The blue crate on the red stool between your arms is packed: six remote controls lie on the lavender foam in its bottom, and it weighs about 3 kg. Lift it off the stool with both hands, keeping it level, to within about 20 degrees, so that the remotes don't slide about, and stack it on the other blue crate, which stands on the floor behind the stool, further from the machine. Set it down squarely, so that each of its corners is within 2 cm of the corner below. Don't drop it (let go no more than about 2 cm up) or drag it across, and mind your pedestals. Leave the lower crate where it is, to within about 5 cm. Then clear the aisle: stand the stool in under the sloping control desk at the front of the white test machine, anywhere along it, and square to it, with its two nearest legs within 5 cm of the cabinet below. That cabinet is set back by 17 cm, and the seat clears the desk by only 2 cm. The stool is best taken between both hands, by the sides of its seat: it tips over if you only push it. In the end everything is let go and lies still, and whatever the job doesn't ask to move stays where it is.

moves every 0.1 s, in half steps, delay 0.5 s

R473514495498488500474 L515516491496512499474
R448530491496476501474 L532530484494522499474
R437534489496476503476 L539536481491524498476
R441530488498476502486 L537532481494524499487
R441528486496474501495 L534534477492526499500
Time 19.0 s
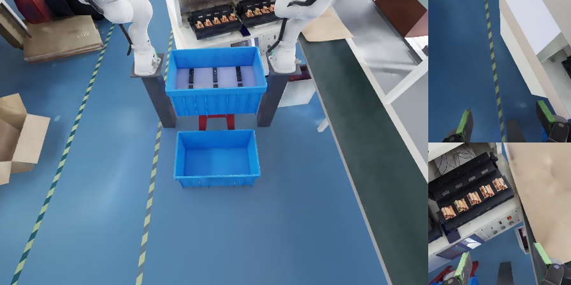C560 R632639638498588547600504497088e617593488 L366637639500588547600500501087e382594490

R441528486496476501500 L533532480494524499500
R443524486496476501500 L535532479492524499500
R440524483498472500500 L536532477492524499500
R442524482496476501500 L534532477492522499500
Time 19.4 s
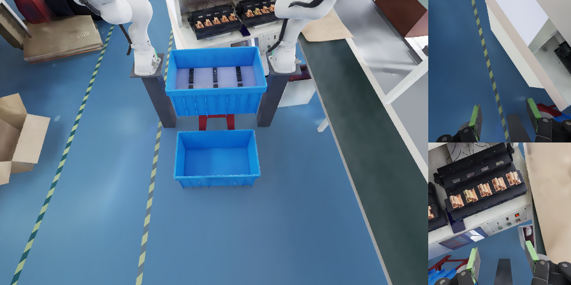C560 R621645636491590544599504514061e622595487 L373643636507591542599499485061e378594489

R442524482496476501500 L535530479494524501500
R441524480496474501500 L536532475492526501500
R444522482496476501500 L536528477492524499500
R445520479498476500500 L534528477494524501500
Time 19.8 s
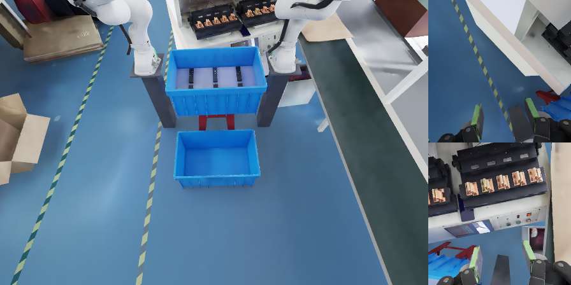C560 R609651632483591538594504533061e629595488 L380650632514593534594498467061e372595489

R443520478498472498500 L536530475494526501500
R445522478498476498500 L534528475492522501500
R445520478496476499500 L534524475492522501500
R445520476496474499500 L536524475492526503500
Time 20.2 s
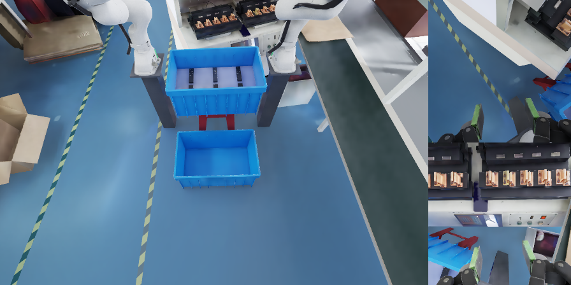C560 R597656628476592532587506549061e636596490 L387657627518595526587497451061e367596489

R447518475496476501500 L534526477494524503500
R446516473498476500500 L534524477494524503500
R446518469498474498500 L534524475494526503500
R450518471498478498500 L534522475494522503500
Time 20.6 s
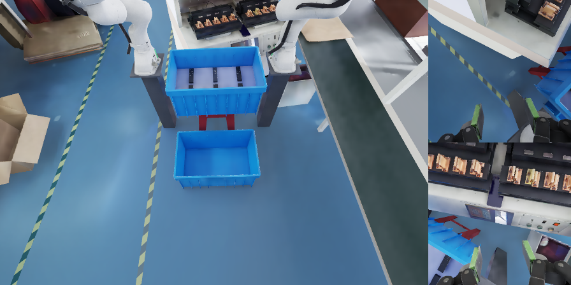C560 R586660623472593525576505564061e643595493 L394662622521596519577496437061e361595491

R450516471498478498500 L534518475494522503500
R449516465498474498500 L534516473497526505500
R450514462497476496500 L534518473495524505500
R450512462497476496500 L536516473494522503500
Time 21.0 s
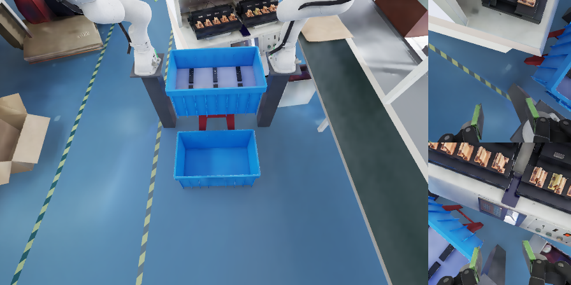C560 R575664617469593517563507578061e649592499 L401667617521597510564494423061e356594494

R454512458497474496500 L535514471494526503500
R453512456498476498500 L535512471497524505500
R455512455498476498500 L537510469497522505500
R458512451498474498500 L536512465495524505500
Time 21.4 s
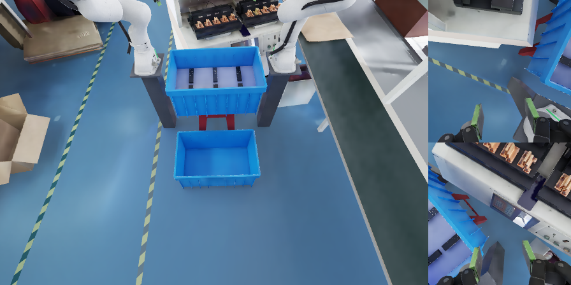C560 R564667610468594510548507587061e653590505 L408671611519598504550494414061e351593498

R460512450497476496500e499484527 L534512465495524505500
R462510450499476496500e498486523 L536510463497524505500
R464510448499474496500 L537508459497526505500
R464512446497476496500 L533506459497522507500
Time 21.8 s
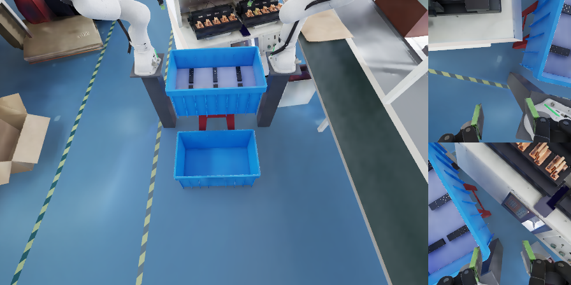C560 R556669601469595503532507595061e656587512 L415673606516599498534493406061e347590502

R465510443498476498500 L533508457497522507500
R469512443500476498500 L532508453497524507500
R473512442500476498500 L532508451497524505500
R475512442499476496500 L528508452497524505500
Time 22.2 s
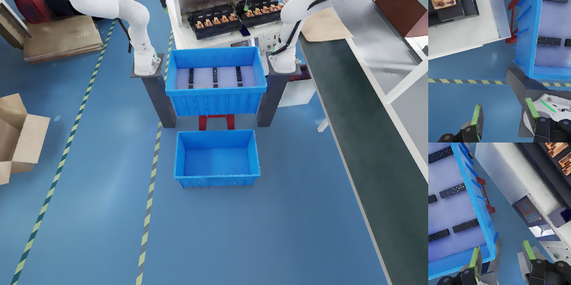C560 R548672590472596497513507599061e657584517 L422675598512599493516491402061e343588507

R476512437499474496500 L527508450497526505500
R479510439500476498500 L526506451497524505500
R482510436500476498500 L525506449499524504500e497494517
R487514437500474498500 L521510447499524504500e497494515
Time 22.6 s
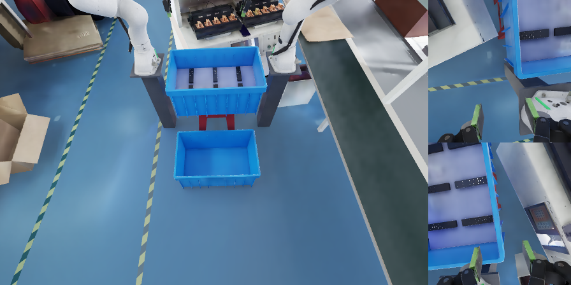C560 R542674578475596491495508600061e658582524 L429677588506599490500490400061e340587513

R487514437500476498500 L521510447499522504500
R488512437498476498500e492492514 L519512448498524502500
R494512434498474498500e494494511 L517512446498526502500
R496514436500476498500 L515512448498524502500
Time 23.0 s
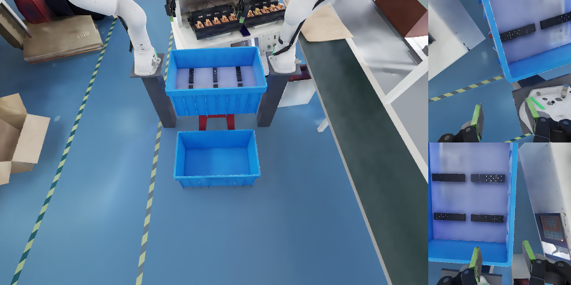C560 R538676565479597487477508597061e658580530 L434679579501599488481488402061e338585518

R498514435500476500500 L513516449498524500500
R500516433500474500500 L513518449498526500500
R503516438498476500500 L511518449500524500500
R505518438498478500500 L509518448500524502500
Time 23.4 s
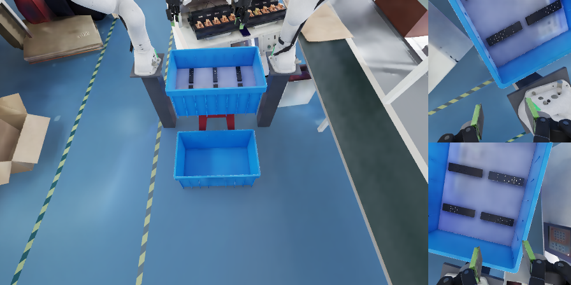C560 R537679552484597483459509591061e658579534 L437681567497599487464487408061e336584522

R509518437498474500500 L506518446498526502500
R509518437500476500500 L506518446498524502500
R511516439500476500500 L507520448498524500500e511490514
R515518438498474500500 L504520444498526500500e512490510
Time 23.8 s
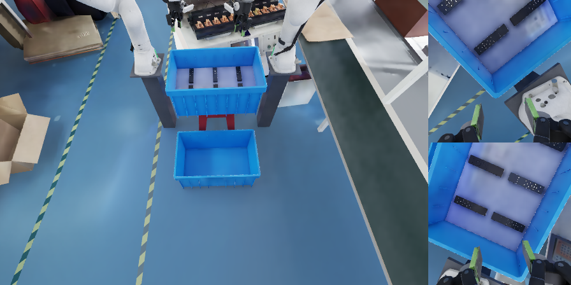C560 R537682538488597480443509582061e657578538 L439684557493599488448486416061e335583528

R517516438498476500500 L502520447498522500500
R519518440498476500500e489494506 L500522445500524500500
R523520439498474500500e488494502 L497524442500526502500
R522518441498476500500 L496524444500524502500
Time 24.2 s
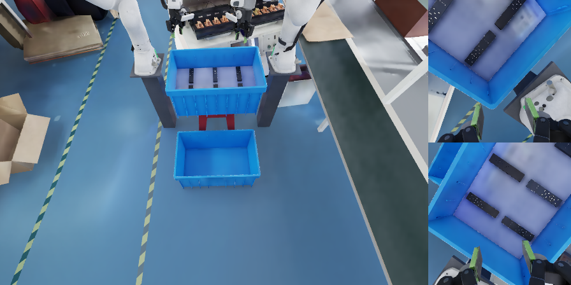C560 R539685526492597478429510570061e655576543 L440687546490599488433485427061e336581533

R524518443498478500500 L494522446498524502500
R528518442498476500500 L492522443498526500500
R530518444498476500500 L491524441498524500500
R531520446498476500500 L489524441500522500500
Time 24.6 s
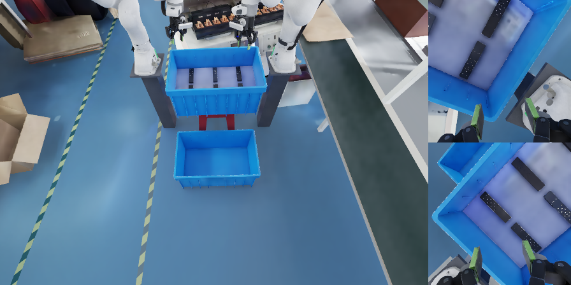C560 R544689513496597476417511555061e653575546 L440692535487599490421484441061e338578536

R535520447496474501500 L486526444498524502500
R535520447496476501500 L483524442498524502500
R537520448496476501500 L479524443498524502500e526490497
R540522452496476501500 L478524445500524502500e523492492
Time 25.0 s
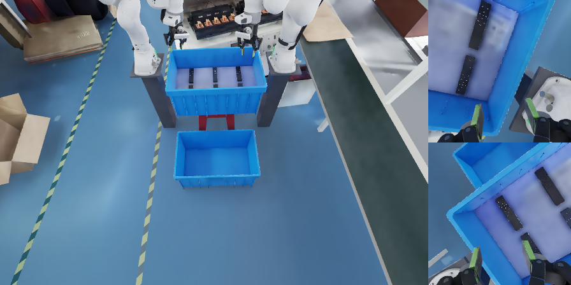C560 R550692501501597474409511539061e650573548 L438696523485599492411483457061e343575540

R538520454496478501500e485494495 L478524447500522500500
R522512474498488500500e496498491 L488516468500514500500
R519508480498490500500 L489512476498510500500
R519508482498488498500 L487510476500512500500
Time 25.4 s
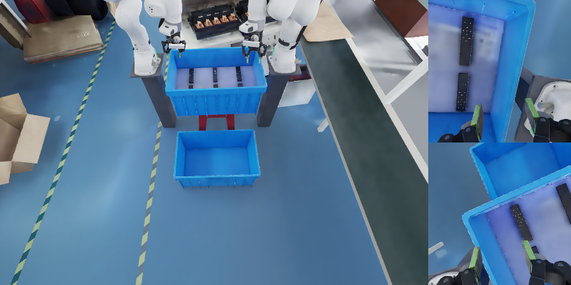C560 R557696491506596473403511521061e646572550 L435701512482598495405481473061e348573542

R524510477498488498500 L484512470500512500500
R515510483498492500500 L488512478500508502500
R512506486498494500500 L491508483498506502500
R512506488498494500500 L493508485500506500500
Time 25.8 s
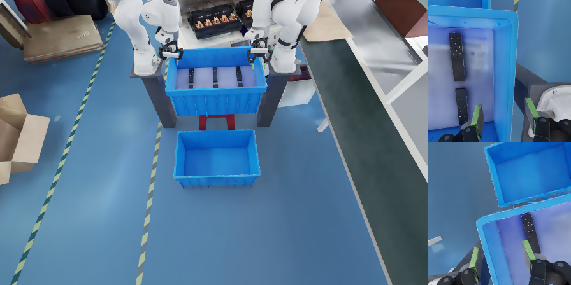C560 R563699485508596472401511509061e644571550 L431704505481598497403481485061e352571541

R510506488498494500500 L491506485500506500500
R508506488498494500500 L492508487
R508506490 L494506487500504500500
R508504490498496500500e502500489 L496506489500504500500
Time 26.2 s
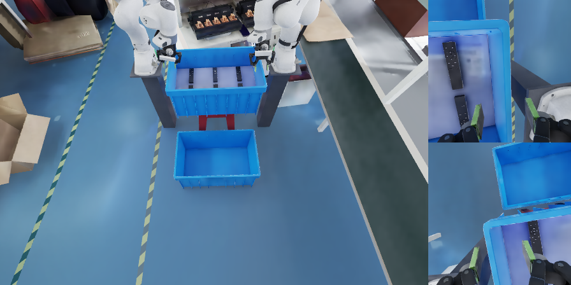C560 R567700481511595472401512502061e642570550 L428706500480598498402480492061e354571541

R505502495e506502491 L497504492
Le497502492
Le495502493
hold
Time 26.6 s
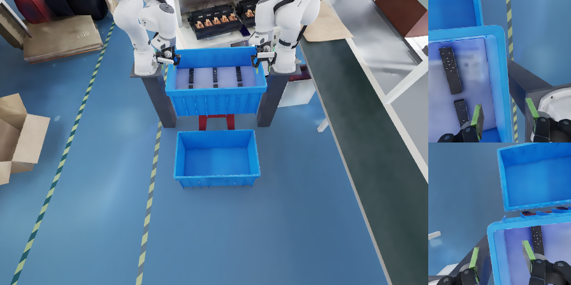C560 R569701479512595471401512498061e641570550 L427707498480598499402480496061e355570541

hold
hold
hold
hold
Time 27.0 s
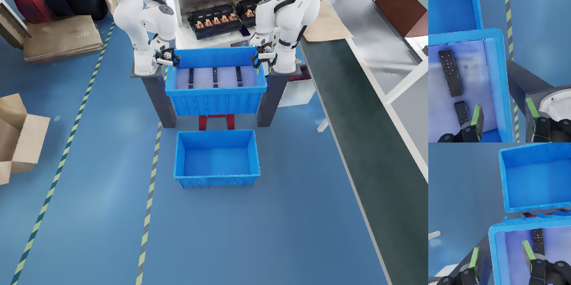C560 R570702478512595471401512496061e642570549 L427708497480598500402480497061e356570540

hold
hold
R505510526509498496500 L495506519504502501500
R509520551519496494500 L491514538509504502500
R508526568525496493500 L491518552513504504500
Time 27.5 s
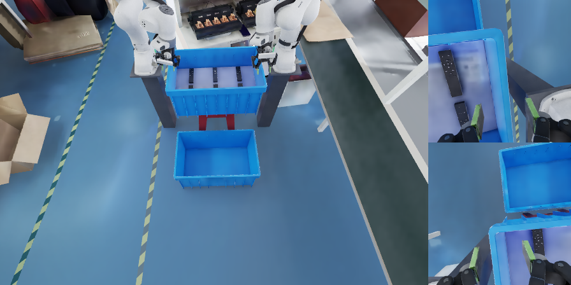C560 R570702478512595471401512496061e642570549 L427708497480598500402480497061e356570540

R507524562526496495500 L495518550513504504500
R509524561526496495500 L494518546511504504500
R508524564526496495500 L492520546511502504500
R509526561523496494500 L493520548511502504500
R507526562523496494500 L495518548513504504500
R507526562523496494500e484498470 L494520546513504504500
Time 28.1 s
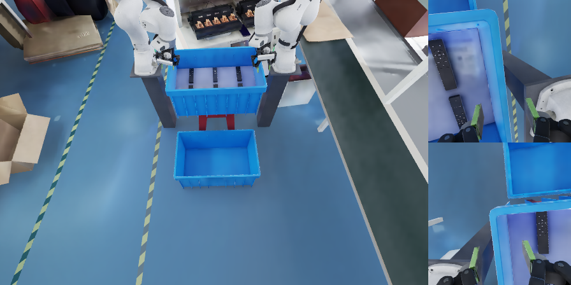C560 R572706490518597485402517495061e642570546 L425711505478597507403478498061e356570539

R507524562526494495500e484498468 L494520546513504504500
R507524562526494495500 L494522546511504502500
R509524559523496494500 L494522546511502504500e521498482
R507530558523496494500 L496534533513502504500
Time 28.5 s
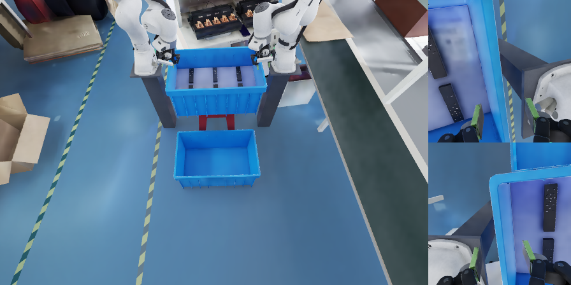C560 R574711503522598502403522496061e641570543 L423714515475596515403475498061e358570537

R506534554523496494500 L500542520513504504500
R501550530516496497500 L503552504506502501500
R498558509 L504550501
R495544497 L502532502
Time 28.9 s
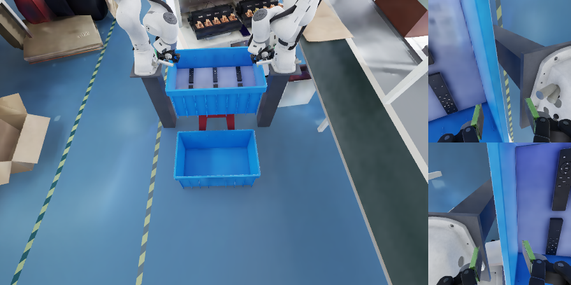C560 R577716516526595520404527497061e636569537 L421718524472593523404472498061e364569535

R498534498 L500526498
R496530499 L502524498
R499536496 L502528498
R499528494 L501520496
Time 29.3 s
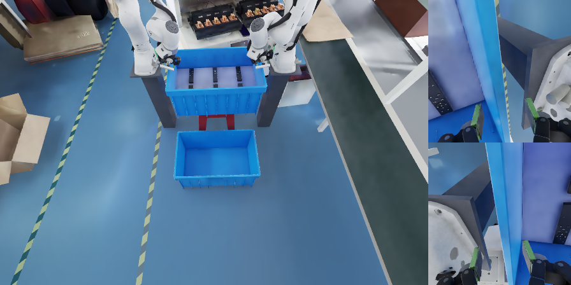C560 R578725524528591530405530498061e623568534 L421727527471591529404471497061e377568533

R495508497500500502460 L504506497500502500460
R497498496500498502460 L502500498502502500460
R502498498500498502460 L500500498500500500460
R502502498500500500460 L502500498500500500460
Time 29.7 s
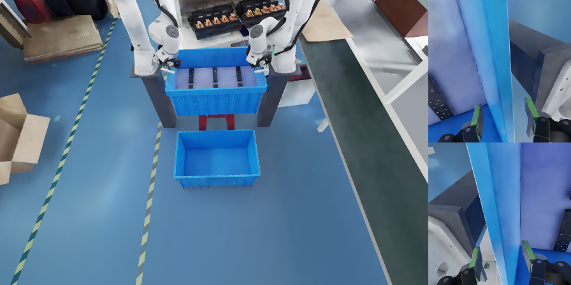C560 R578732524528591530405530498061e609568535 L420732527471591529404471498061e389568536

R500502498500500500460 L500502498498500500461
R499502496500500500470 L500502498500500500471
R502500498498500500477 L502502498500500500476
R502500498498500500477 L502502498500500500476
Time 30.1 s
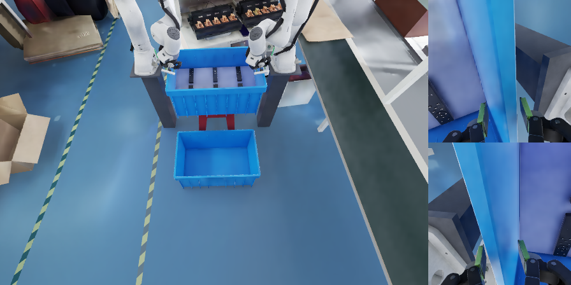C560 R577732524528591531405530498041e602568536 L421732527471591529404471498039e394568539

R502500498498500500477 L502502498498500500476
hold
hold
hold
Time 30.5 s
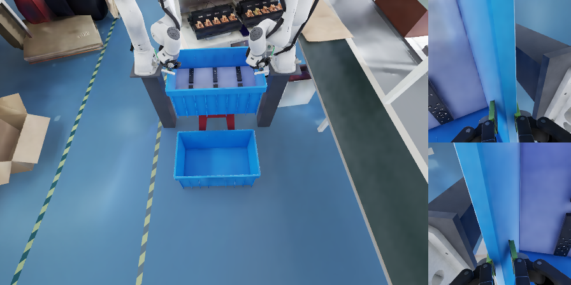C560 R577732524528591531405530498024e603568536 L420732527471591530404470498024e395568539

hold
R502494498 L502494498
R502486498 L502488498
R500472500 L500474500
R497462507 L498464502
R497472507 L496472503
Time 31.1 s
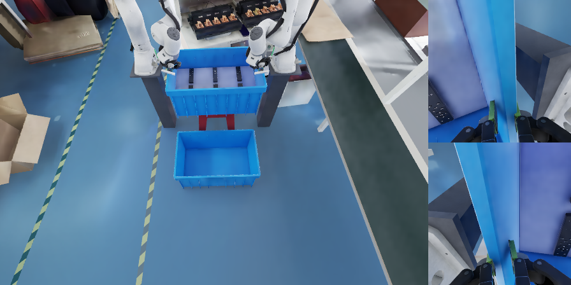C560 R577732524527591530404529498024e604568535 L420732527471591530404470498024e393568538

R499488504 L498488500
R499498504
R499498506
R499496506 L498496502
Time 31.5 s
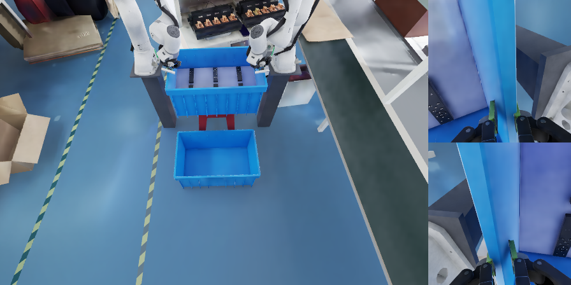C560 R578729523527592529404529497024e610568534 L421729527472592529404471498023e387568535

R499496506 L498496500
R499496506
R499498504
hold
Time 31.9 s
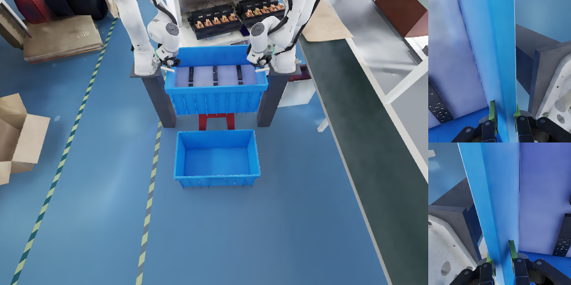C560 R578728523527592529404529497024e616567533 L421728527472592528404471498023e380568533

hold
hold
hold
R501500486 L501500486
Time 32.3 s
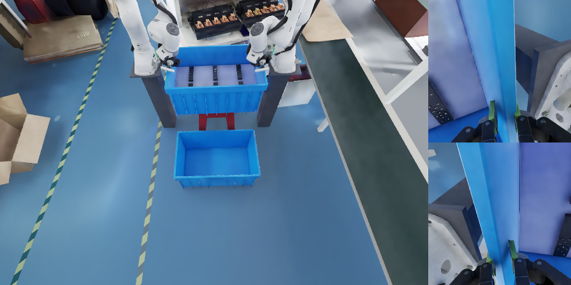C560 R577727523527591530404529497024e616567533 L421727527471591529404470498024e380568533

R501500471 L501500471
R499500451 L499502451
R500500443 L498502443
R500500433 L499502437
R499500429 L498502433
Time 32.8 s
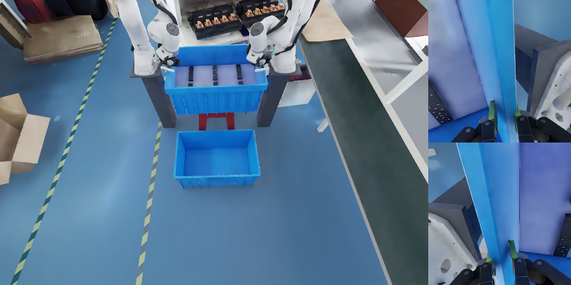C560 R577727523527591530404529498024e615567533 L421727527471591529405470498024e381568533

R499502427 L497502429
R498502425 L497502427
R499502427 L497502429
R500500425 L499500427
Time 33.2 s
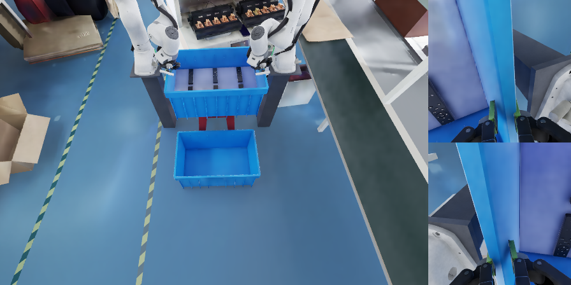C560 R577727512527591530404530498024e609568533 L421727516471591529404470499024e387568534

R500500423 L499500427
R500500423 L498500425
R500500423 L497502425
R500500423 L498502425
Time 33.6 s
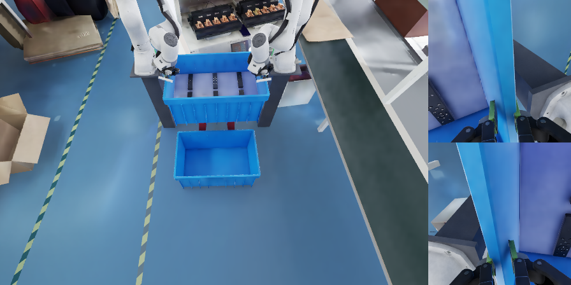C560 R577727498527591531404529498024e598570534 L420727502471591529404470499024e399570538

R500500421 L498500425
R500500421 L497500425
R499500419 L496500423
R499498419 L498500423
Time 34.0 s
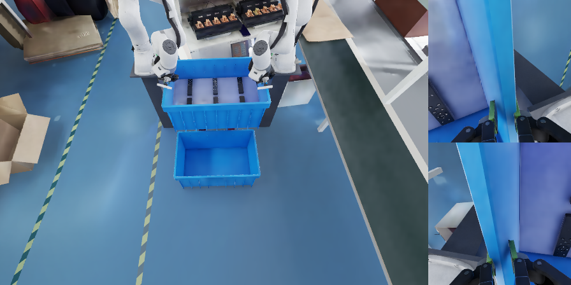C560 R577727484527591531404529498024e586574533 L420727488471591530404470499024e412574538

R501498418498502498490 L498498423
R502498420e464534470 L498498423
R502498420 L498498423
R502498420 L498498421
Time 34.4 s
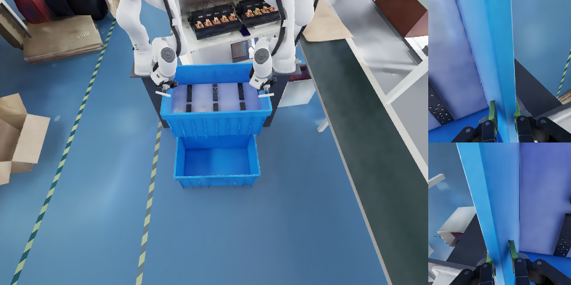C560 R577728470527591531404529498024e578579528 L420728474471591530405470499024e421580534

R501496418 L500498421
R503496418 L500496421
R501496418 L498496421
R501496418 L498496421
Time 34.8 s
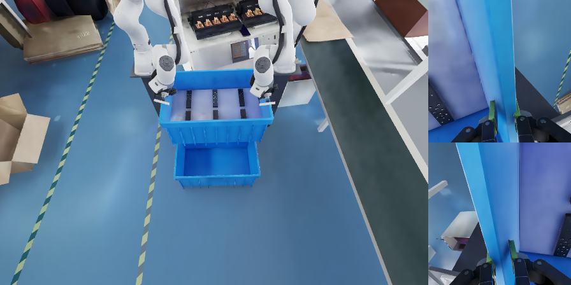C560 R577728456528591531404530499024e571585522 L420728460471591530405470499024e426585527

R501500418 L498502421e519542462
R504506420 L500506423e517546460
R503522426 L501522429
R503532430 L500532433
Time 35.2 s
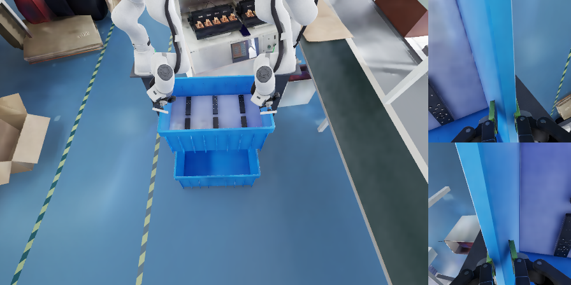C560 R577728441528591531404530499024e567593514 L420728446471591530405470499024e430592519

R502546445 L499546447
R502552457 L499554460
R503558473 L500560476
R502562479 L501562482
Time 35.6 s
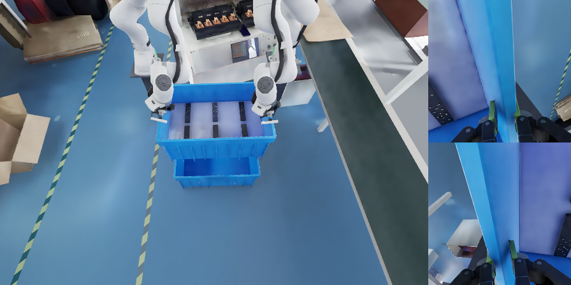C560 R577731427528591531404530499024e565602506 L420731432471591530405470499024e432601511

R503562483 L499562486
R503562485 L500562488
R503562485 L500564488
R503562485 L500564488
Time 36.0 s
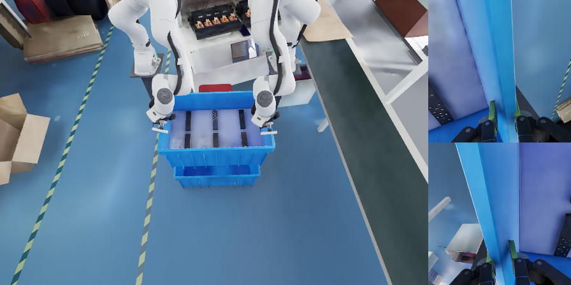C560 R576743421528591532404530499024e564613498 L420743426472591531404470499024e434612503

R501562486 L498562488
R501554486 L498554488
R503532485 L500532488
R503522485 L500524488
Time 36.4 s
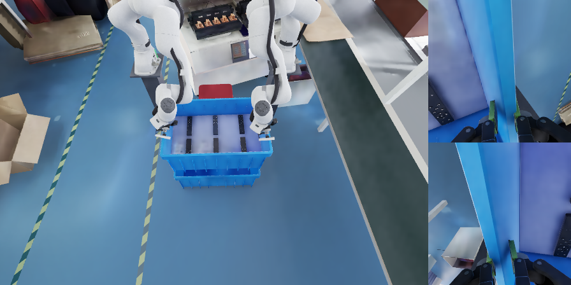C560 R576757421528591532404530499024e563622493 L420757426472591531404470499024e435621498

R504518487 L500520488
R502524487 L498524490
R502516487 L498514490
R503506485 L500506488
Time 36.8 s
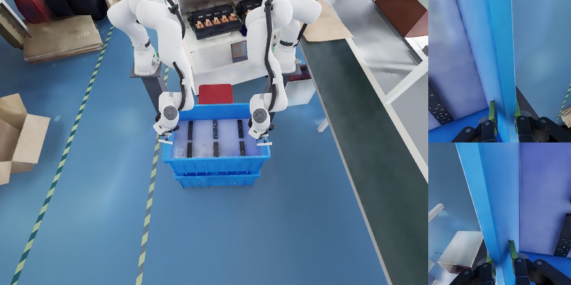C560 R576770421528591532404529499024e562631490 L420770426471591531405470499024e436630495

R504502487 L500504488
R504508487 L500510490
R502506489 L499508492
R502504487 L498504490
